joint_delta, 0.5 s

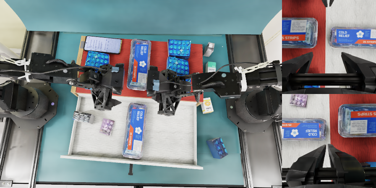R joints -1 -3 27 -3 35 6, 12 -44 161, 5 52 -85, 100 -8 0, 0. L joints 4 -11 35 -7 33 13, 22 82 167, -2 -54 -84, -100 5 -1, 63. Camera -163 5 806, 28 0 -96, 2 -100 1

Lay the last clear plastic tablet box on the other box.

R616539516388467690500 L363529544631441280501
